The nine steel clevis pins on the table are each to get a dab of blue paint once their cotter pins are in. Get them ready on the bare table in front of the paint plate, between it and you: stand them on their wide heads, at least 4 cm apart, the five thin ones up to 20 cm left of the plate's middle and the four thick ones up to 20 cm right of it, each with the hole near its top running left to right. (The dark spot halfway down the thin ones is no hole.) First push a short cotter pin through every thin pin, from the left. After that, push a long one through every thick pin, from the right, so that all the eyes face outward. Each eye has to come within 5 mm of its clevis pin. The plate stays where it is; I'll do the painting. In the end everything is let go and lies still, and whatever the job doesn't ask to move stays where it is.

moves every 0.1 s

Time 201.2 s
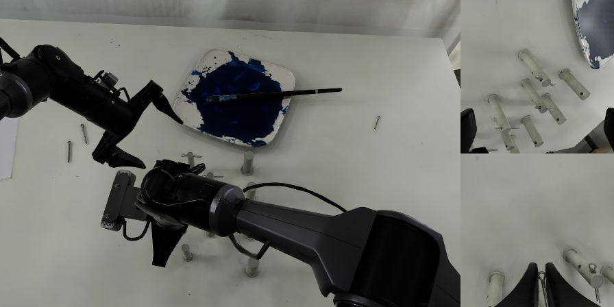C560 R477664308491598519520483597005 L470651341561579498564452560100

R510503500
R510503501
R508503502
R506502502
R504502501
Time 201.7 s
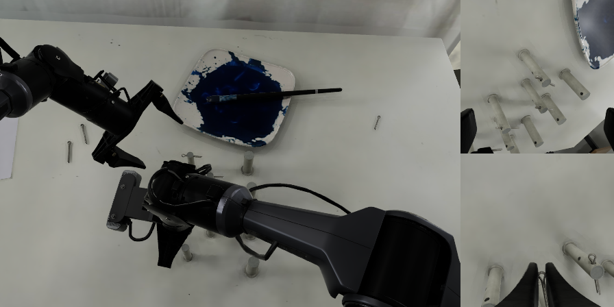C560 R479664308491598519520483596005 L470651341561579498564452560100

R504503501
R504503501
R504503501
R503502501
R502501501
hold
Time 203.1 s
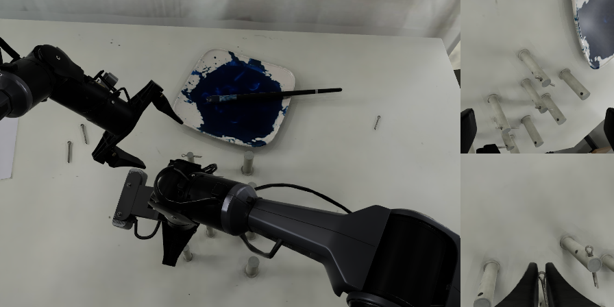C560 R481665309491598519522483596005 L470651341561579498564452560100

R504500500
R504500500
R504500501
R503500501
hold
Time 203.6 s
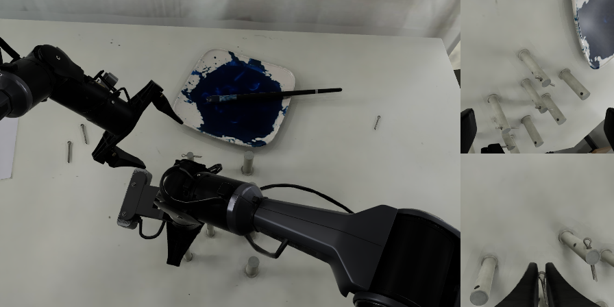C560 R483665309491598519522483596005 L470651341561579498564452560100

hold
hold
hold
R502500499
R503500499
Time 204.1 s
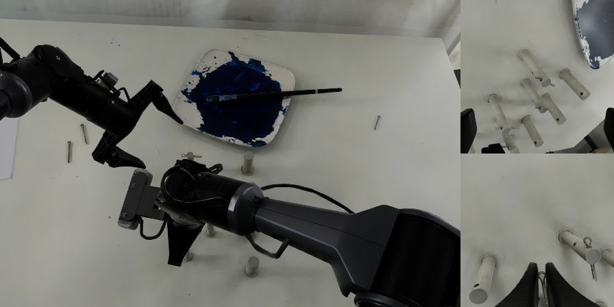C560 R483665309491598519521483596005 L470651341561579498564452560100

R506500499
R507500499
R508501499
R508500500
R509500500
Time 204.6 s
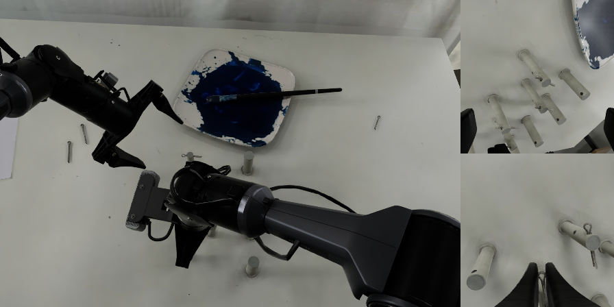C560 R486665308491598519521483596005 L470651341561579498564452560100

R509500500
R506500500
R505500500
R506500500
R505500500
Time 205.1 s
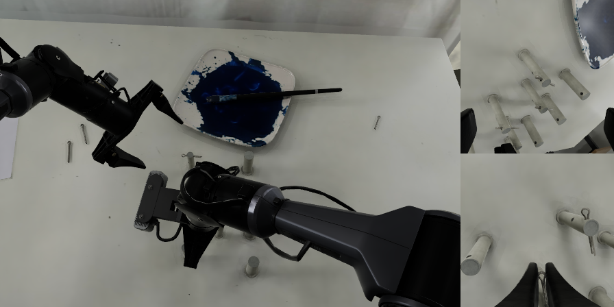C560 R489665308491598519521483596005 L470651341561579498564452560100

R503500500
hold
hold
hold
R500501500
R500502500
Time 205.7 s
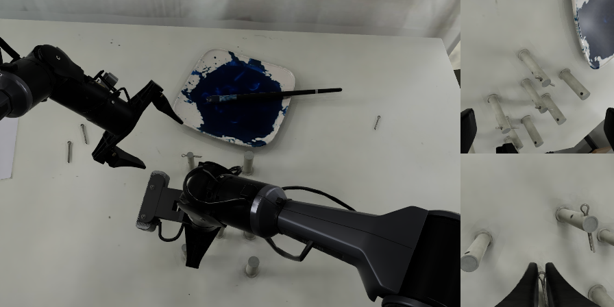C560 R490665308491598519521483596005 L470651341561579498564452560100

hold
hold
R503501500
R505501500
R507501500
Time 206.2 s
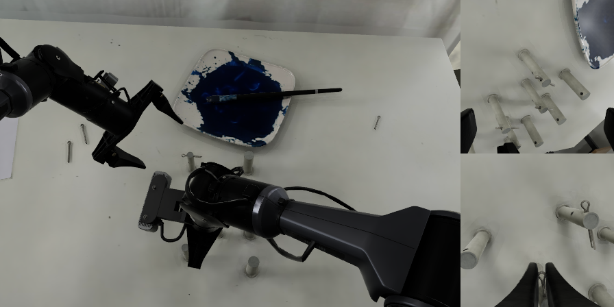C560 R491665308491598519521483596005 L470651341561579498564452560100

R507500500
R507500500
R507500500
R507501499
R507501499
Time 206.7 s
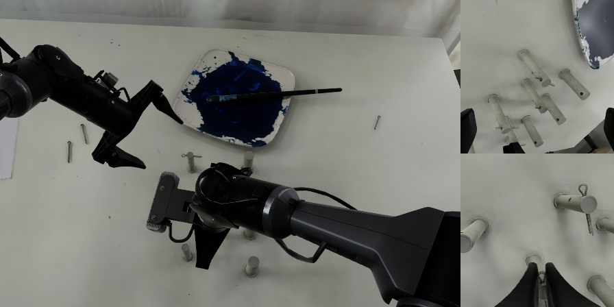C560 R494665308491598519521483596005 L470651341561579498564452560100

R505500499
R503500500
hold
hold
hold
R500500499
R500499499
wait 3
R500500499
hold
R500501499
R499500500
R497500500
R497500500
R498500500
hold
R498500500
R498500500
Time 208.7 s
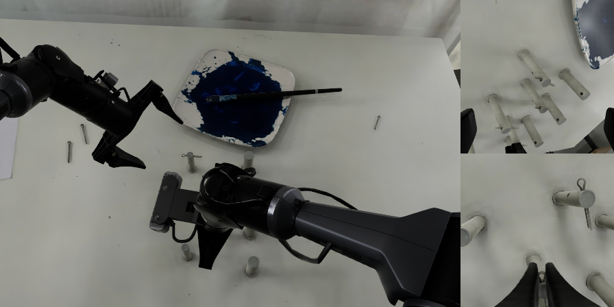C560 R495664308491598519521483596005 L470651341561579498564452560100

hold
hold
hold
hold
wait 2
R500500500500500500514
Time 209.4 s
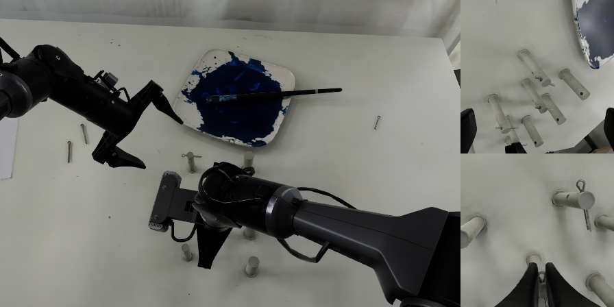C560 R494665308491598519521483596008 L470651341561579498564452560100

R500500500500500499512
R500500500500500499506
hold
hold
hold
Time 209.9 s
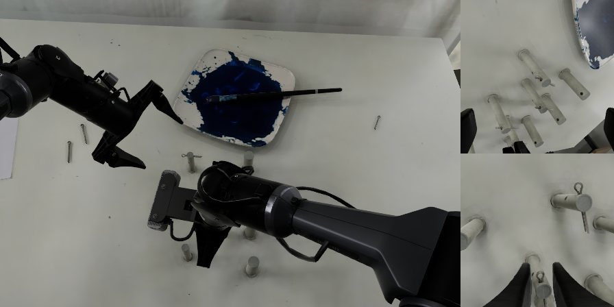C560 R494664308491598519521483596016 L470651341561579498564452560100

hold
hold
R494502500
R489503501
R486503502
R486502502
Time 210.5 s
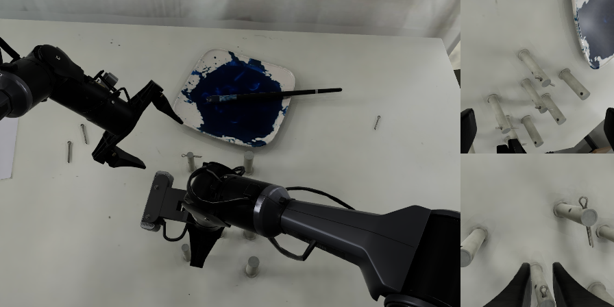C560 R491666309492598519521483596016 L470651341561579498564452560100

R489501502
R494500501
R498500500
hold
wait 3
R499500501500499501495
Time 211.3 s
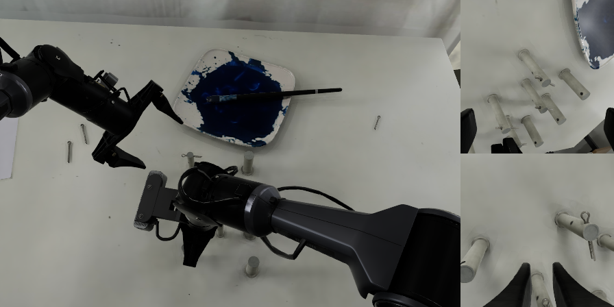C560 R489666309492598519521483596016 L470651341561579498564452560100

R499500501500500501495
R500500500500500500495
R500500500500500500495
R500500500500500500495
R500500500500500500495
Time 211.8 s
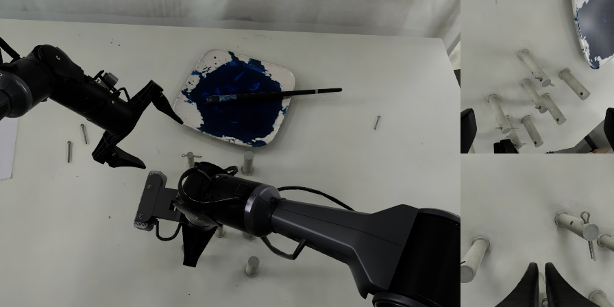C560 R489666309492598519521483596003 L470651341561579498564452560100

R500500500500500500495
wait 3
R503500500500500500507
R505500500
R507500500
R508500500
